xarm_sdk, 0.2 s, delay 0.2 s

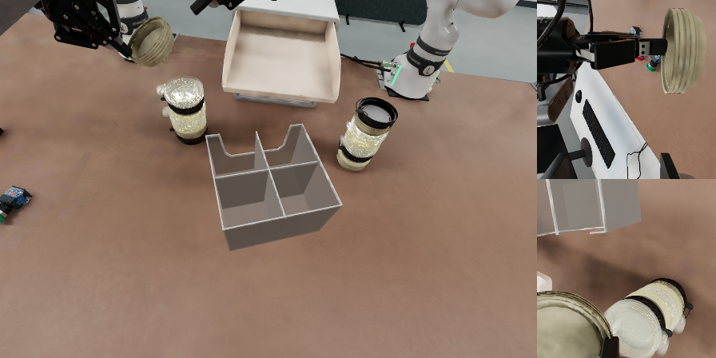R 492 -273 303, -27 47 -84, 21 -82 -53, 1. L 522 -144 425, 44 -71 -55, -28 47 -84, 70. Camera 932 5 567, -59 2 -81, -9 99 9
right.set_servo_cartesian([491.7, -273.1, 302.9, -147.5, 7.2, 19.0])
right.set_gripper_position(7)
left.set_servo_cartesian([522.0, -143.8, 424.9, -123.3, 0.2, -148.7])
left.set_gripper_position(666)

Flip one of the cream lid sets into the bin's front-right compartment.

right.set_servo_cartesian([583.7, -249.1, 328.5, -120.5, 0.3, 30.7])
right.set_gripper_position(3)
left.set_servo_cartesian([527.8, -153.4, 417.3, -123.3, 0.2, -148.7])
left.set_gripper_position(665)
